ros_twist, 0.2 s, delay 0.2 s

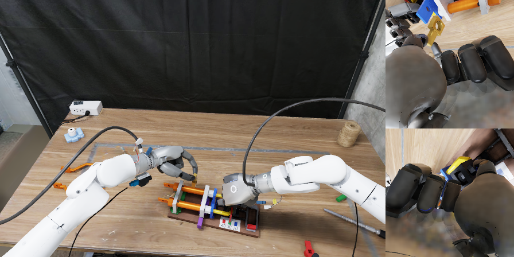R 434 -75 79, 56 -11 -82, -19 -98 0, 28, tips -72 -144 230, -70 -181 231, -31 -138 134, -12 -143 127, 7 -146 125. L 457 55 181, -22 -66 -72, 98 -15 -16, 10, tips -47 161 216, -49 180 218, -18 147 127, 0 152 117, 17 159 112. Camera -65 50 836, 75 2 -66, 4 -100 1

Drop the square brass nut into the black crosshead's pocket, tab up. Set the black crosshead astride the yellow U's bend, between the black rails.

right_twist: {linear: {x: 0.000, y: -0.001, z: -0.018}, angular: {x: 0.00, y: 0.00, z: 0.00}}
right_gripper: {position: 0.000}
right_thumb: {thumb_x: 0.000, thumb_y: 0.000, thumb_z: 0.000}
right_index: {index_x: 0.000, index_y: 0.000, index_z: 0.000}
right_middle: {middle_x: 0.000, middle_y: 0.000, middle_z: 0.000}
right_ring: {ring_x: 0.000, ring_y: 0.000, ring_z: 0.000}
right_little: {little_x: 0.000, little_y: 0.000, little_z: 0.000}
left_twist: {linear: {x: 0.000, y: 0.000, z: 0.000}, angular: {x: 0.00, y: 0.00, z: 0.00}}
left_gripper: {position: 0.000}
left_thumb: {thumb_x: 0.000, thumb_y: 0.000, thumb_z: 0.000}
left_index: {index_x: 0.000, index_y: 0.000, index_z: 0.000}
left_middle: {middle_x: 0.000, middle_y: 0.000, middle_z: 0.000}
left_ring: {ring_x: 0.000, ring_y: 0.000, ring_z: 0.000}
left_little: {little_x: 0.000, little_y: 0.000, little_z: 0.000}
